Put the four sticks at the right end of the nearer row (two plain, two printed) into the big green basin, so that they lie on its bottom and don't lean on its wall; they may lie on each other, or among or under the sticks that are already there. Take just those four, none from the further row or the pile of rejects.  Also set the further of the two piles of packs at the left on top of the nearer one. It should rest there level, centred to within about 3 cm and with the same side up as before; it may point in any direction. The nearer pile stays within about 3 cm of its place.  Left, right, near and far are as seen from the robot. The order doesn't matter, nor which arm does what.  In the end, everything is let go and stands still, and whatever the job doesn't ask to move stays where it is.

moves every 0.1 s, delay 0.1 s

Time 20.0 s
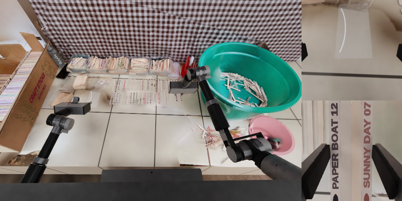C556 R544688391500594533600500500038e577633285 L394687375498567574600504499082e388651231 E500556

R499440501499500500500
R503437501
R506435503500499500500
R518444502e513483524
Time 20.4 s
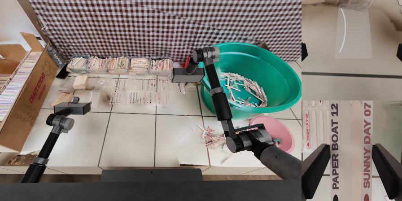C556 R546663391500595531600500500038e577628292 L394687375498567574600504499082e388651231 E500556

R529450502499500500500e520485522
R540465502
R545476503
R549487501
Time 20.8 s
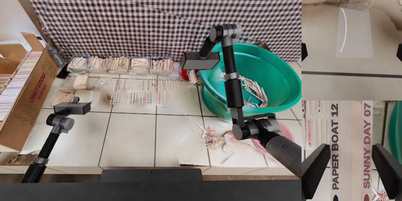C556 R558643391500595530600500501038e584622300 L394687375498567574600504499082e388651231 E500556

R551494501
R552498500
R551500500
R551501500
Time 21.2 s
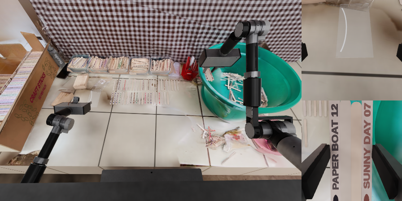C556 R579640392500595530600500501038e596623301 L394687375498567574600504499082e388651231 E500556

R551500500
R553501500
R552502500
R550509499
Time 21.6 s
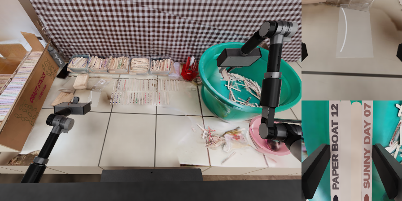C556 R601640392499595530600500501038e608623299 L394687375498567574600504499082e388651231 E500556

R550515499
R544527499
R540538499
R528550498
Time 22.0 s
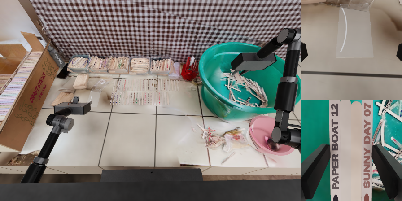C556 R620649393499595531600500501038e618625295 L394687375498567574600504499082e388651231 E500556

R517559498
R508564497
R502565496
R499564498
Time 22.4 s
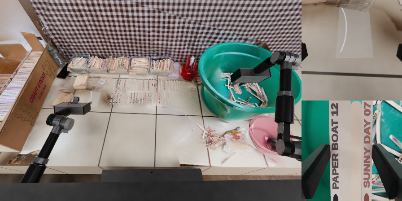C556 R629673393500595531600500500038e621631286 L394687375498567574600504499082e388651231 E500556

R499564498
R499553498
R499543498
R500530499
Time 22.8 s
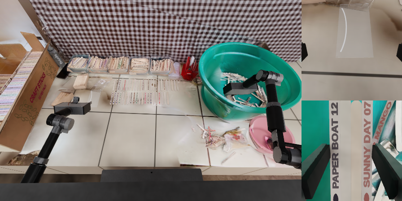C556 R629698393500595531600500500038e619635281 L394687375498567574600504499082e388651231 E500556

R500519499
R499517499
R499516499
R500509500
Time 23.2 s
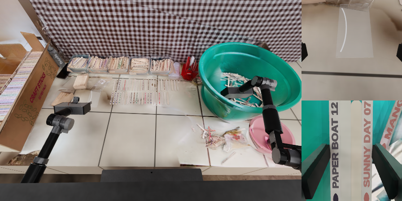C556 R629707392500595531600500500038e618635281 L394687375498567574600504499082e388651231 E500556

R500503500
hold
hold
hold
R500500500500500500514
